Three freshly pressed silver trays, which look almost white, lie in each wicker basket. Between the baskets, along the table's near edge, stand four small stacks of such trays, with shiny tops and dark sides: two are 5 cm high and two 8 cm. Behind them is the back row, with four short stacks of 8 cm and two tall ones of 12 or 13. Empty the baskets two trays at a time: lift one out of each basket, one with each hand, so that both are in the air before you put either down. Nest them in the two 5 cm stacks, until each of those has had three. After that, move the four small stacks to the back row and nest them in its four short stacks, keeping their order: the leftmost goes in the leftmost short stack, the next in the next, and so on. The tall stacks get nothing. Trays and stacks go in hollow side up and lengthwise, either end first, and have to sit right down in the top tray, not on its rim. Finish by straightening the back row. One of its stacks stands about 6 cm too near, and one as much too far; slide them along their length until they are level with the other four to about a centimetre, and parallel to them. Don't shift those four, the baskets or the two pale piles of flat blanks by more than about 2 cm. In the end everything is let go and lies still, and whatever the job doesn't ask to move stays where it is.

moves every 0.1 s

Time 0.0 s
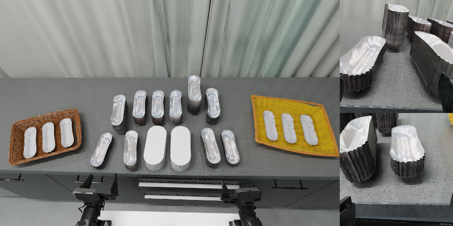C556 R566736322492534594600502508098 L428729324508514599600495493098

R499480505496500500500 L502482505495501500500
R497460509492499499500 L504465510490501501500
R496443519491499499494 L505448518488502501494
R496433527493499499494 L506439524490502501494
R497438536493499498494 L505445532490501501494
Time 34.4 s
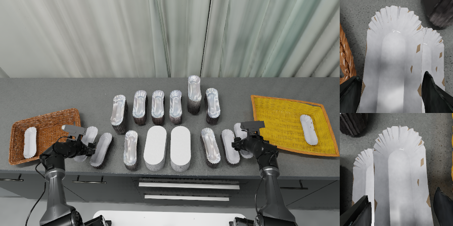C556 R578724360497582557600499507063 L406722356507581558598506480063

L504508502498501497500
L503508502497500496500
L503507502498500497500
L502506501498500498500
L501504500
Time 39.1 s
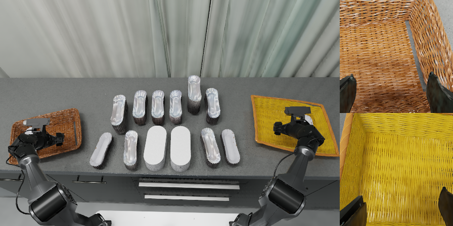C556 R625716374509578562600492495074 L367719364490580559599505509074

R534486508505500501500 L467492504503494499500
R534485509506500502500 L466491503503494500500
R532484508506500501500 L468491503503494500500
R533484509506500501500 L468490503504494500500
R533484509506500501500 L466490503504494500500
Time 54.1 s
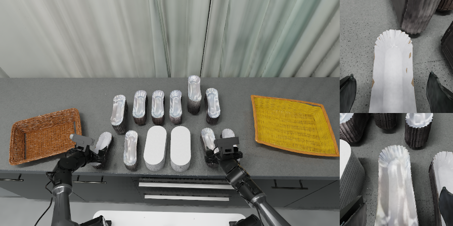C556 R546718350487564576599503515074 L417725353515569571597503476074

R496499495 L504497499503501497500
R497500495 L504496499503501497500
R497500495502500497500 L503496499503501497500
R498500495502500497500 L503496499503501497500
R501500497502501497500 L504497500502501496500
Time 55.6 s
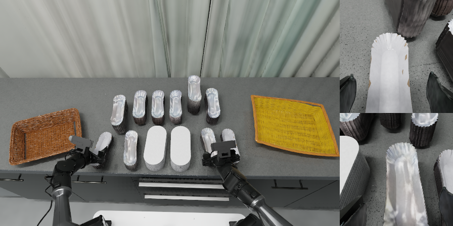C556 R544718348487563577599501516074 L417724353518565574597501475074

hold
hold
R501514502 L499513502
R503528503500501499500 L499526505
R501541502500501500505 L498537504500499501505
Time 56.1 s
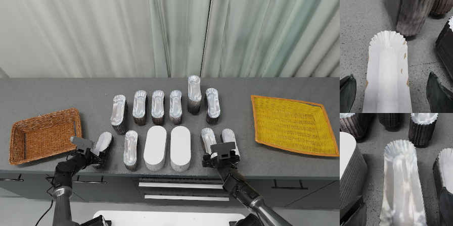C556 R545722348488562578599499516075 L418728353519565574597501474075

R500548502499501501505 L497542503499498501505
R498535501 L497530502
R499526500 L498522501
R502520501 L500517500
R505517500498503499500 L502514498
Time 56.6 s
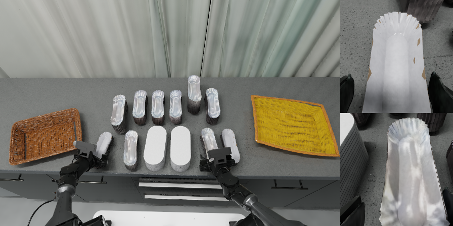C556 R542733348483561577598501520078 L416737355516564575597502478078

R508512501498504499500 L503510498
R509507501499505498500 L503506498
R510506501498505499500 L504505498498502500500
R511506501498506499500 L504506497498503499500
R511506501499505498500 L504505497498503499500
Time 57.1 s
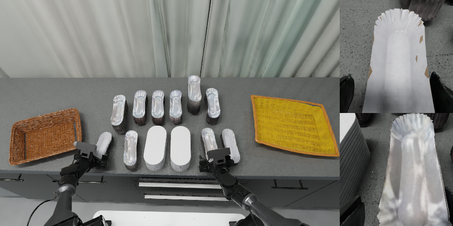C556 R541734348483562577598502521078 L416738355515564575598502478078

R510505501499505498500 L504504497498503499500
R509503501499505499500 L504503498
R506501501500503499500 L503502498
R504500501
R502500500500501499467 L500500499500500500467
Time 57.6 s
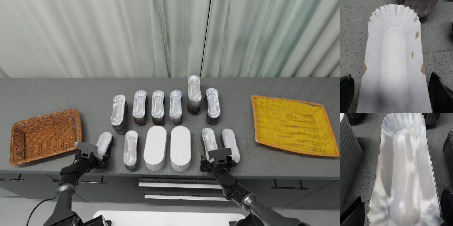C556 R544735349487562577599501516072 L417739354518565574597502476072

R501500500500500500467 L500500500500500500467
R500500500500500500479 L500500500500500500479
R499500500500500500485 L499500500500499500482
R499500500500500500485 L500500500500499500482
R499500500500500500485 L500500500500499500482
R494482507502500501490 L500482505502499501490
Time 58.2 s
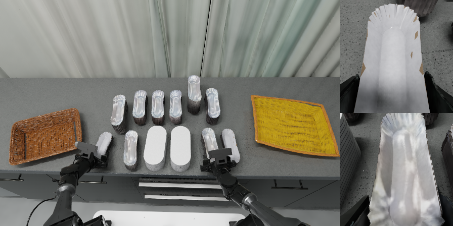C556 R544735349487563577599501516061 L417739354518566573597501476064

R488464514504500503490 L500464509503499502490
R483446519505501503490 L501446511504499502490
R481437519505501504490 L504435511504499501490
R481438516504500503490 L505433509503499500490
R480442513503498503490 L505433508503498501490
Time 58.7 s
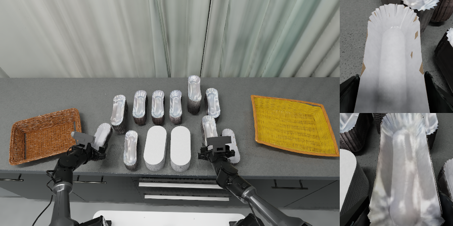C556 R541717355492560579600502509061 L419721357519566573597501474064

R479443512503497503490 L503432508503497501490
R478441513503497503490 L502430509504496501490
R475442516504497504490 L505428515506495501490
R472443519505497504490 L508427521508495501490
R469453522505497504490 L512441530508494501490
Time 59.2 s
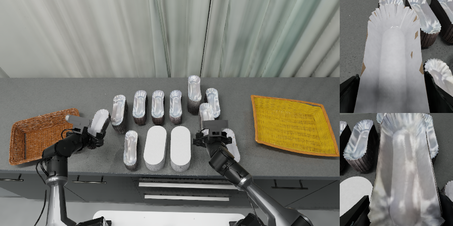C556 R535701361495564577600502505061 L423697360517567572597501476064

R468460523505497504490 L515454536507493501490
R471467522506497504490 L514465535507493500490
R470470523507497504490 L516470538508494500490
R468471526508498505490 L518471541510494500490
R469471525508498505490 L518472541511495501490
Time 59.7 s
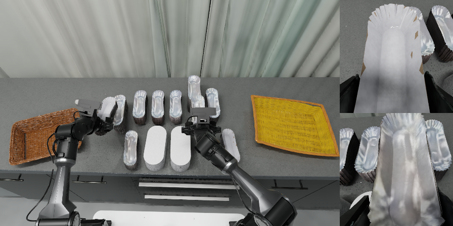C556 R526697369498567574600502502061 L432692371514570570598500481064

R468470527509498506490 L519473542512494501490
R467468528510498507490 L520472544513494501490
R470467526510498507490 L518470542514495501490
R471468526510499507490 L519473542513495501490
R472469527510500506490 L520476542513495501490
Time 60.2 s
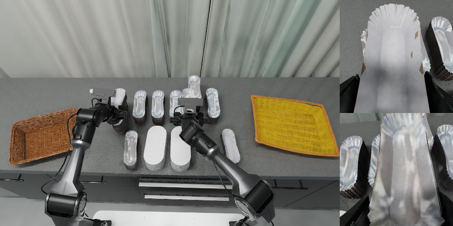C556 R516698380500568573600502498061 L441694385509572569599500487064

R474469524510499507490 L519478538512496501490
R477471526509499506490 L518483537512496501490
R480472528509498506490 L518485537512497501490
R482472527510498505490 L517484534513497501490
R487475529510497504490 L517486534513498502490
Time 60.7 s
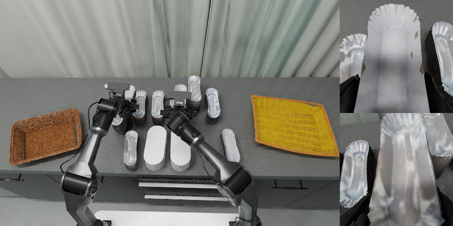C556 R507703390502570571600502495061 L449703397504575566600501493064

R492475530510497504490 L516486533514498502490
R495473530510497504490 L515484532514499502490
R497467522511497505490 L511476525515500501490
R498466518511496505490 L509471522516501501490
R499465516512496505490 L508467520517501500490
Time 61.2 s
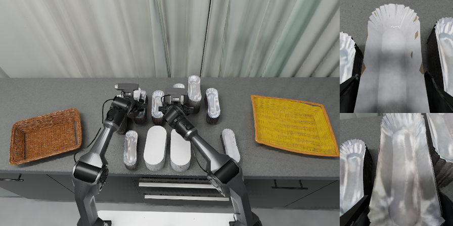C556 R506711398505573569600499494061 L454713404500577564600503496064

R499464516512496505490 L508466521517501501490
R499462515512496505490 L507465520516501501490
R497459513513496506490 L506463518516501501490
R497459512513496506490 L505461516516501500490
R498458511513496506490 L504460514516502500490
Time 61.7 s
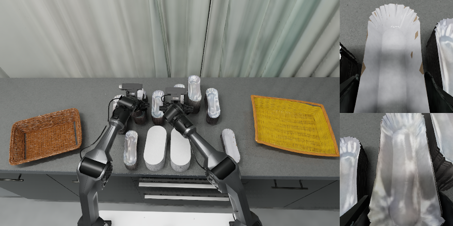C556 R507715402506574567600497494061 L457718407498578563600504498064

R498457512513496506490 L504460514516502501490
R498457512513496506490 L504460514516502501490
R498457511513496506490 L504458514516502501490
R497455509513496506490 L503455513517502500490
R497454507513496506490 L502454511517502500490
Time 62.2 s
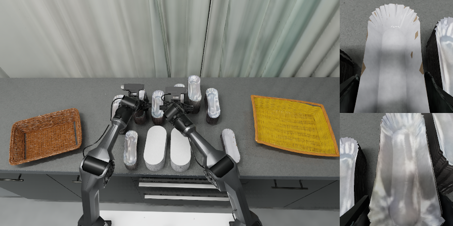C556 R507717404506574567600496494061 L458720409498578563600504499064

R497453506513496506490 L501453510517502500490
R498452505513496507490 L501453510517503501490
R498452505513496507490 L501453510516503501490
R498452505513496507490 L501453509516503501490
R498455504512497506490 L501457508515503500490
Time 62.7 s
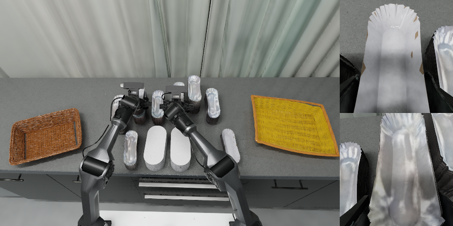C556 R507713405504572569600499496061 L458716410497574567600505499064

R498462503510497505490 L501466506512502500490
R498474502507498503490 L501480504507501500490
R498487502504499501490 L501493502
R499495502
hold
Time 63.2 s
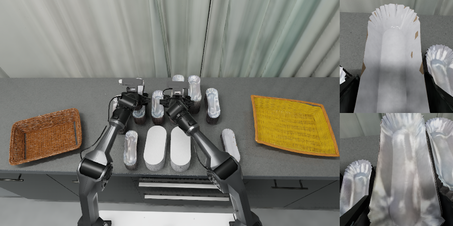C556 R506705406500567575600503497061 L458709412498568573600505497064

hold
R499502500
R499503500
R499503500
R499503500
R499503500
R499502500
R499502500
R499502500
hold
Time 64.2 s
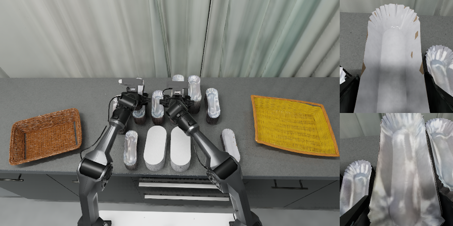C556 R506705406500567575600503497061 L458708412498568573600505498064

hold
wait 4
R499508501501498501490 L500508502
R497516503503496501490 L500516503500499500490
R497523504503496501490 L500525503
R499523504504497502490 L500530502498498501490
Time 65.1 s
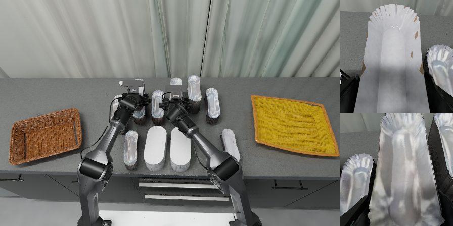C556 R504712407497566575600502502061 L458713413498567574600505499064

R501520503503498502490 L500531501
R503518503502500502490 L500529501
R504514502 L499524500
R505511501 L498519499
R505506500 L498512498
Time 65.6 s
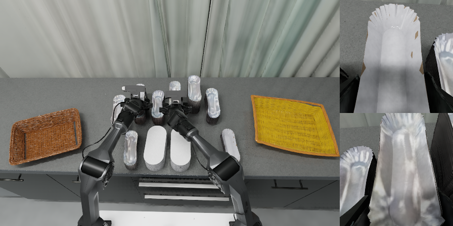C556 R504719407495563577600503504061 L459722413497568573600505500064

R506503500 L498507498
R506503499 L498504498
R506503499 L498504498
R506503499499501501514 L498504498499500501514
R507502499499501501509 L498504498499500501509
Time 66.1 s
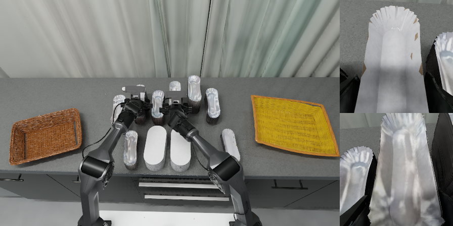C556 R504719408495563577600504504067 L459722414497567574600505499069

R506502499499501501505 L498504498499500501506
R504501499 L498503498
L499502498
hold
R500486499 L499490496
